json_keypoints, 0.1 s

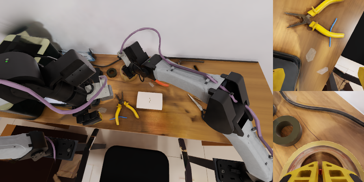R 419 116 51, 45 54 -71, 77 -63 0, 5. L 174 182 152, 10 -23 -97, -91 -42 1, 94. Camera 54 -3 552, 42 9 -90, 11 -99 -5
{"right": {"points": [365.2, 50.4, 136.2, 409.0, 123.4, 50.6, 428.2, 107.7, 50.7]}, "left": {"points": [162.1, 209.5, 268.0, 122.3, 158.2, 152.2, 225.5, 206.6, 151.3]}}

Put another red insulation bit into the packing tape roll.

{"right": {"points": [365.2, 50.4, 138.2, 404.0, 127.4, 52.6, 433.2, 103.6, 52.7]}, "left": {"points": [162.1, 209.6, 268.1, 122.2, 158.1, 152.2, 225.7, 206.7, 151.5]}}
